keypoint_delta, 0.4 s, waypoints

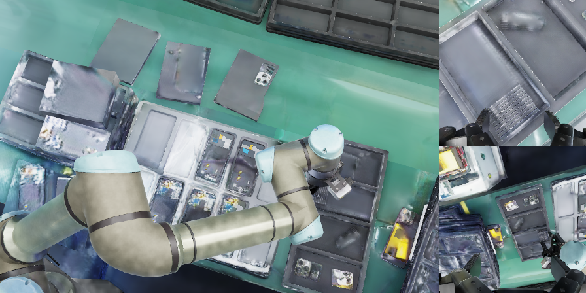R 249 961 -79, 27 88 38, -83 1 56, 88. L 268 1341 252, 12 98 -17, -80 0 -59, 70. Camera 1383, 0 96 27, 100 0 0

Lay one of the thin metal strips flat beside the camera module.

L526498504445500553487500426
